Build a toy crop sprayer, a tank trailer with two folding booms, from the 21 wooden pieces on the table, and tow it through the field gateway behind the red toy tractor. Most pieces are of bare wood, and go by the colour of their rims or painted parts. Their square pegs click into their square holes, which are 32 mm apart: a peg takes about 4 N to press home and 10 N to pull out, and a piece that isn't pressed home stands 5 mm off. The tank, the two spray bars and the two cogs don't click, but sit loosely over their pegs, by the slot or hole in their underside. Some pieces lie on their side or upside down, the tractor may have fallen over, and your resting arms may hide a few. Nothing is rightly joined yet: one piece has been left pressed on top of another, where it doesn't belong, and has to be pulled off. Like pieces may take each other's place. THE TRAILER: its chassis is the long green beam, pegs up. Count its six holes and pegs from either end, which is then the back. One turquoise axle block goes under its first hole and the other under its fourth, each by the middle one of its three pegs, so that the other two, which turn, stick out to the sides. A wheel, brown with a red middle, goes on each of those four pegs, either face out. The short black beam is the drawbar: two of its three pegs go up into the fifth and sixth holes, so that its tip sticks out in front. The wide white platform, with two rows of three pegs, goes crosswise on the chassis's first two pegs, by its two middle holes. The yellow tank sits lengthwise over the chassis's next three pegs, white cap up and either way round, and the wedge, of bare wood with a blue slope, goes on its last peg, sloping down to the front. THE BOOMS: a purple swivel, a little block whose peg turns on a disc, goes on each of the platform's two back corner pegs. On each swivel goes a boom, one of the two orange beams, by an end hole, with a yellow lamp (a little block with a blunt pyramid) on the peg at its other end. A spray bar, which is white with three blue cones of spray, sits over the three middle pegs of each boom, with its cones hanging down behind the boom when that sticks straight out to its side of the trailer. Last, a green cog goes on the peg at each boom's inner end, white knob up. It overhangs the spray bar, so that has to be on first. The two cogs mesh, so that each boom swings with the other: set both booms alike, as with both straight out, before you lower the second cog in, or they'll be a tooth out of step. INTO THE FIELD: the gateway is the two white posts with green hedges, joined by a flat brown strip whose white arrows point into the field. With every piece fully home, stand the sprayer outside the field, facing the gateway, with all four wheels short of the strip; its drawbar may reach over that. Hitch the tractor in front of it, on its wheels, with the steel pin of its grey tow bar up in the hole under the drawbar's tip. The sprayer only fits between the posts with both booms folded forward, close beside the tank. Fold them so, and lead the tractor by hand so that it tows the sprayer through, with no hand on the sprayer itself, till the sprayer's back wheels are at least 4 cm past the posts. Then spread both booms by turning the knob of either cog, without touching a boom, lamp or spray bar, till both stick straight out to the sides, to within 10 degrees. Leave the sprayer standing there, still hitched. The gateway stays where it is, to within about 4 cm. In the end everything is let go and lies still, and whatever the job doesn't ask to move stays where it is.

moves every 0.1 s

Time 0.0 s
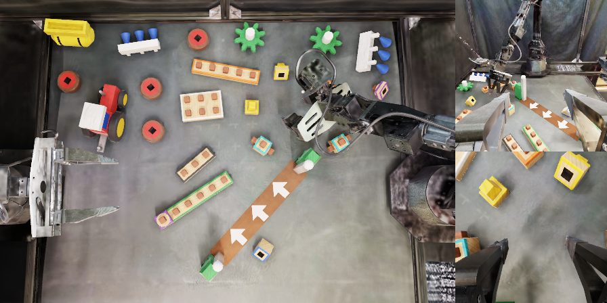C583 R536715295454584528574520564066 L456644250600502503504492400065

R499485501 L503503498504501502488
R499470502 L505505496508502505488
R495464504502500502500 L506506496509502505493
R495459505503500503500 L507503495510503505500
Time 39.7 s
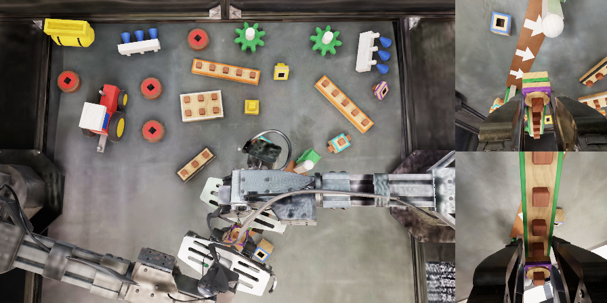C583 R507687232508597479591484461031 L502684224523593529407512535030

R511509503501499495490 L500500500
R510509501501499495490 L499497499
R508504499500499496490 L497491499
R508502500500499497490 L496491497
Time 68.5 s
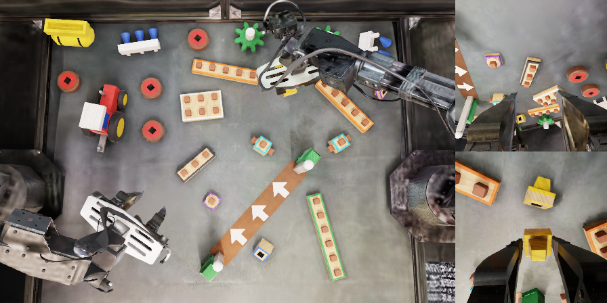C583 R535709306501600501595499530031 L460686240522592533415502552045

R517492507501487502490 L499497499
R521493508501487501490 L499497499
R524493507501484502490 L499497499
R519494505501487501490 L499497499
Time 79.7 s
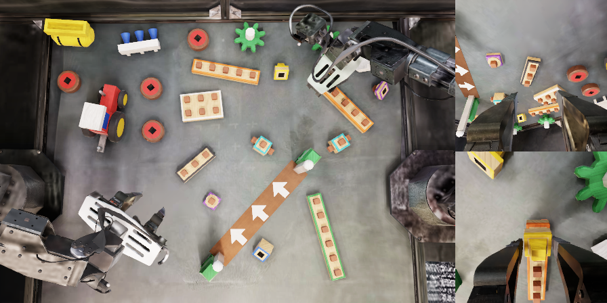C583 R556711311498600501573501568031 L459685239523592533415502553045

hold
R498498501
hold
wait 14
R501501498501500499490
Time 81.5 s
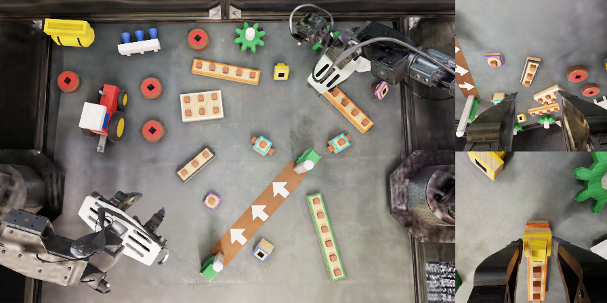C583 R556711311497600502573501569031 L459685239523592533415502553045

R501501497502500498490
R500501497
R498500498
R498499499
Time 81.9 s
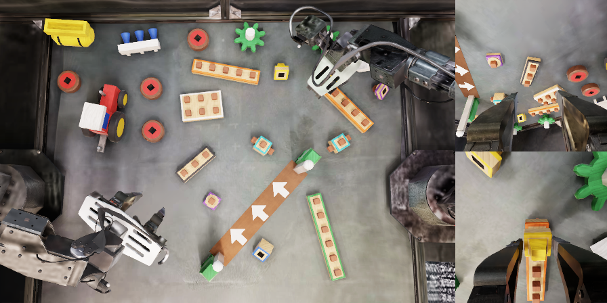C583 R557712310499600503573499569031 L459685239523592533415502553045

R498499499
R498499499
R498499499
R498498500
R498499499
R498498500
R498499500
R497499499
R498499499
hold
R498498499
R498499499
R498499500
R499499499
R498498500
hold
R497498500
R498499499
R498498500
hold
R499499500
hold
R498499500
R498499499
R498498500
R498499499
hold
R498499499
R499499499
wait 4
R498499500
hold
hold
hold
R498497502
R497495503501500501490
R496495503
R497495503
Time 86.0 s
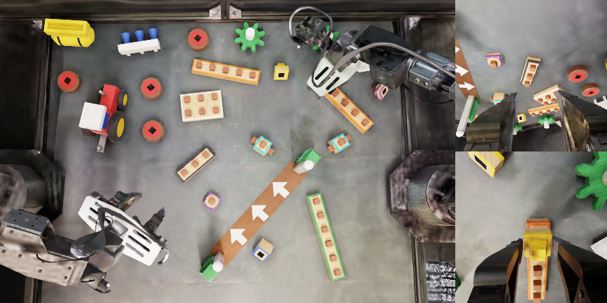C583 R557711310499600503573499569031 L459685239523592533415502553045

R498497504500501501490
R499499506
R499499505
R499500504
R500501504
R501500504
R500500505
R499500505
R499500505
R500501504
R500500505
R500500504
R500500504
R501500504
R500501505
R500501504
R500500504
R500500504
R501501503
R501500504
R500500504
R501501504
R500500505
R501501504
R500500504
R501501504
R500500504
R502502503499501501490
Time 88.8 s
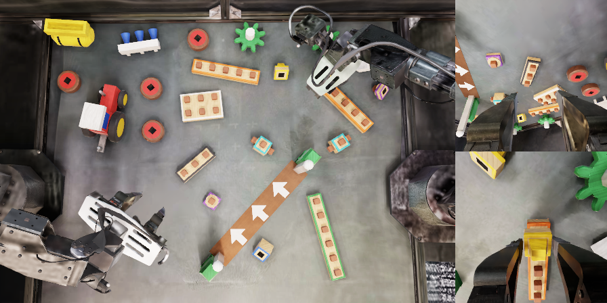C583 R556711310498600503573499568031 L459685239523592533415502553045

R505504502
R505505503
R505504502
R504503501
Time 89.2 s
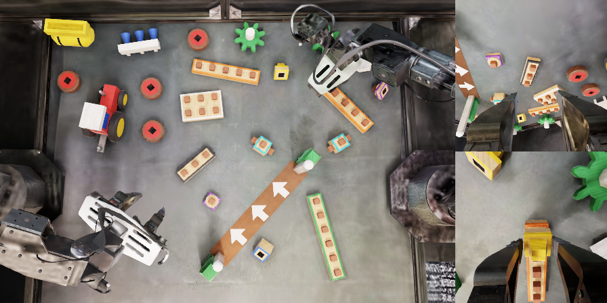C583 R557711311497600503574500568031 L459685239523592533415502553045

R504504501
R503503501
R503503501
R503503501
R503503500
R503503501
R502503501
R502502501
R502502500
R501502500
R501502500
R502503501
R501502501
R501502499
R501502500
R501502501
R502503500
R501502501
R500498502
R498495503501501500490
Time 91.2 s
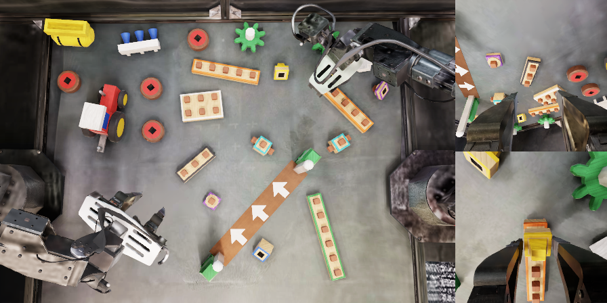C583 R557711311497600503574500568031 L459685239523592533415502553045

R499495504
R497496504
R497497502501500499490
R496499501501500498490
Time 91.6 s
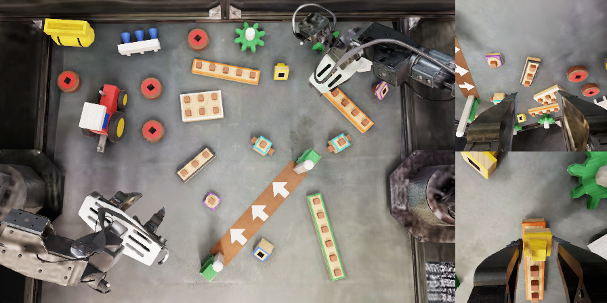C583 R557711311498600503574499567031 L459685239523592533415502553045

R497499501
R496499501
R497500501
R497500501
R497499502
R497500501
R496499502
R497500501
R497500502
R496500501
R496500501
R497500501
R497500501
R497500501
R498500502
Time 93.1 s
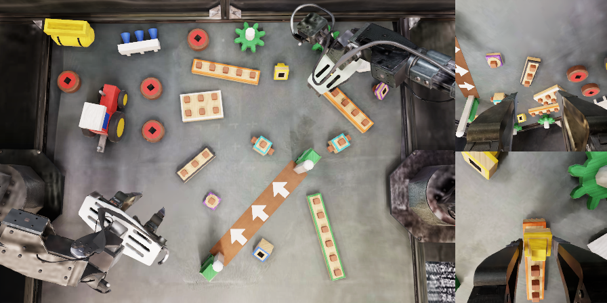C583 R557711311499600504574498567031 L459685239523592533415502553045

R498501499500499500490
R498504496499498501490
R499504495498497500490
R499503497
R501503497
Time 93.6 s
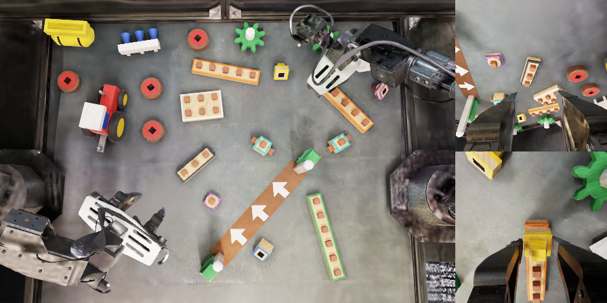C583 R557711311498600503573499568031 L459685239523592533415502553045

R501503498
R501503498
R501503498
R501503498
R500502498
hold
R501502498
hold
R500502499
hold
R500502498
hold
R500501498
hold
R500502498
hold
hold
R501502498
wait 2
R500501498
R501504500
R502508501501501500490
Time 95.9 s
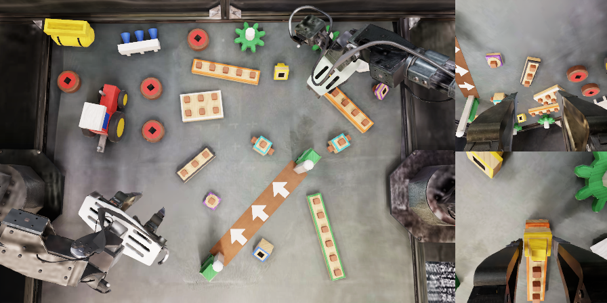C583 R557712311499600503573499569031 L459685239523592533415502553045

R502508501
R502505500
R501502501
R502502500
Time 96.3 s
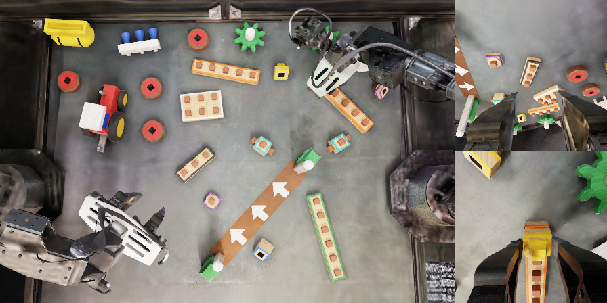C583 R557713311499600503572499569031 L459685239523592533415502553045

R502505499499501499490
R505510497
R505512496498501498490
R506514495497501497490
R506512496497501497490
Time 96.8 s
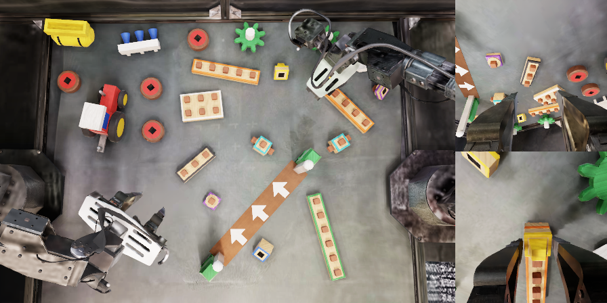C583 R557714310499600503572499569031 L459685239523592533415502553045

R506511496498501498490
R505511496498501498490
R506511496497501498490
R505510496498501498490
R502503499500501499490
R498495504501501501490
R498497504
R499498503
R499498503
R499498504
R499498503
R499498503
R499498503
R499498504
R500499503
R500499503
R499498503
R499498503
R499499502
R499499502
R499497503
R499499502
R499499502
R499498502
R498498502
R499498502
R498497503
R499498502
R498498502
R499498503
R500499501
R500500500
R500499501500500500516
R499500500500500500516
R500499500500501500513
hold
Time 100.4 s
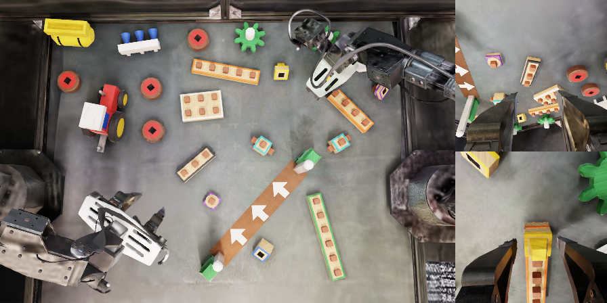C583 R557714310499600503573499569045 L459685239523592533415502553045

hold
hold
hold
R498483502501501501500
R496467504501502502500
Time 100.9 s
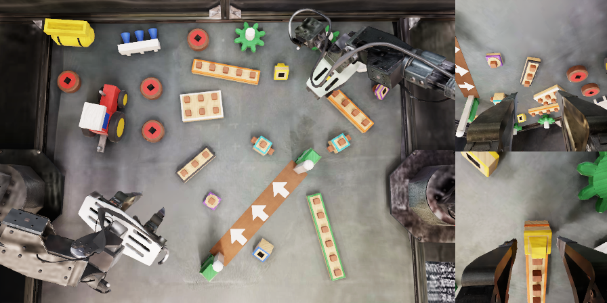C583 R557712310500600502573499568045 L459685239523592533415502553045

R488465507500508502508
R480471509499514501508
R477482509497517501505
R475489509497517501500
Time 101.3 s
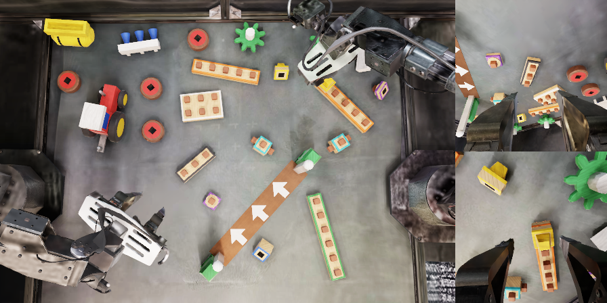C583 R551704313499600500584501554052 L459685239523592533415502553045

R476493509497518500500
R477495509497518500500
R476495507497517500500
R477496508497518500500
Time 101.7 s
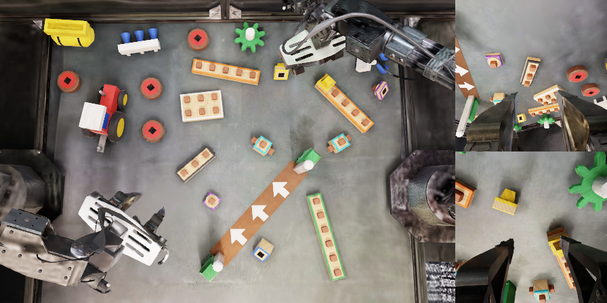C583 R543702315500600496595501532052 L459685239523592533415502553045

R476496508497518500500
R476496507497517500500
R484497505498510500500
R485497503498509500500
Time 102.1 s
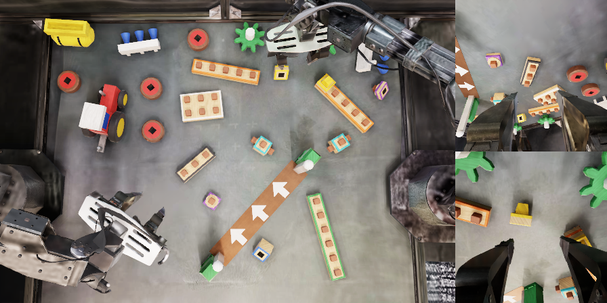C583 R537702316500600493599501515052 L459685239523592533415502553045

R486497503498511499500
R485498504499511499500
R489497502500506500500
R494499501500504500500
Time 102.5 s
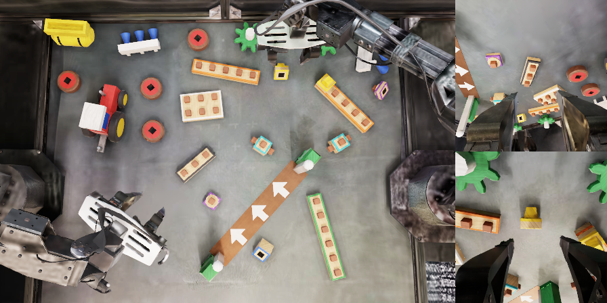C583 R532703317501600490600499502052 L459685239523592533415502553045

R494501501500503501500
R494503500500503501500
R494504502500503500500
R493505502500504500500
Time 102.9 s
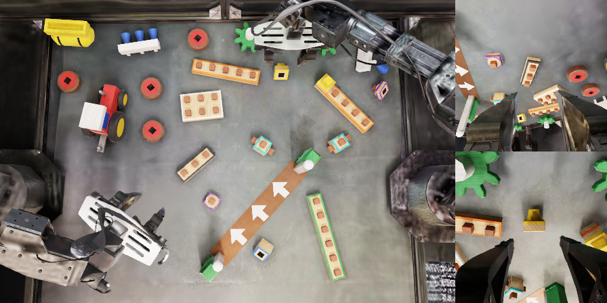C583 R531704317501599489600499498052 L459685239523592533415502553045

R494502502
R496498501
R497497501
R497497501
R497496501
R498497500
R498498501
R498496502
R497495500
R497495501
R497496501
R497496501
R497496501
R498497501
R498497500
R499497501
R499497501
R499497501
R499496501
R498497501
R498497500
R499498500
R498496501
R499497501
R499497500
R499497501
R499497501
R499497500
R499497501
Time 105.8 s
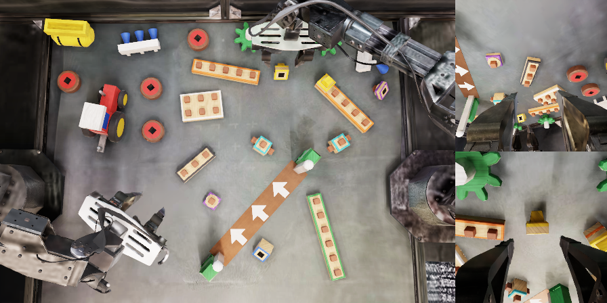C583 R530706317501599489600498496052 L459685239523592533415502553045

R499497500
R499497500
R499497501
R499496501
R501504499
R502512497
R503511496
R503513495
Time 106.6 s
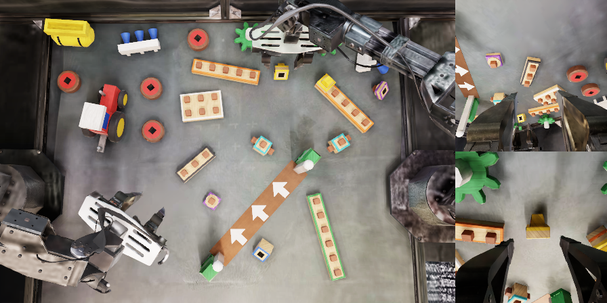C583 R530709317500599490600499496052 L459685239523592533415502553045

R503514496
R503515496
R502514496
R502509496
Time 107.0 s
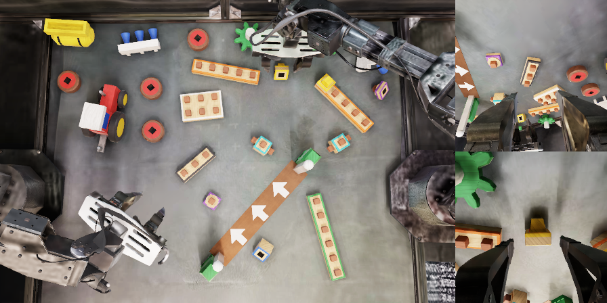C583 R530712316500600490600500495052 L459685239523592533415502553045

R502509496
R503510496
R503512496
R502511497
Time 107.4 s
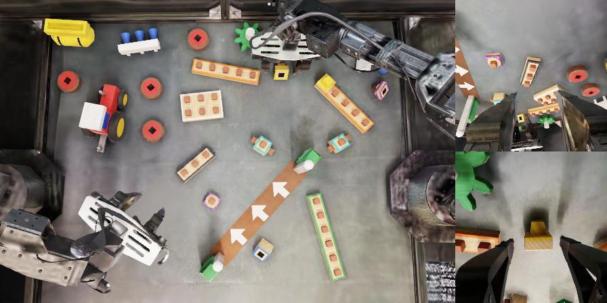C583 R530715316500600490600500495052 L459685239523592533415502553045

R502508497
R502505497
R502502497
R503503497
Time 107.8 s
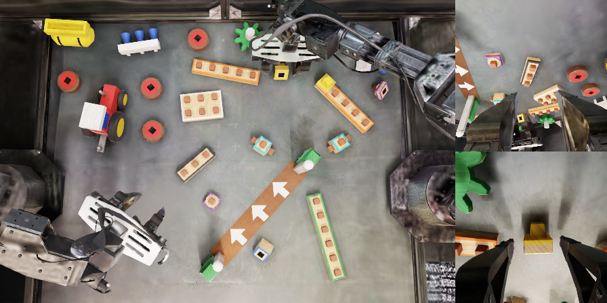C583 R530716315500599490600499495052 L459685239523592533415502553045

R501502498500499500460
R501501499500499500460
R502501499499499499461
R501501499499499499470
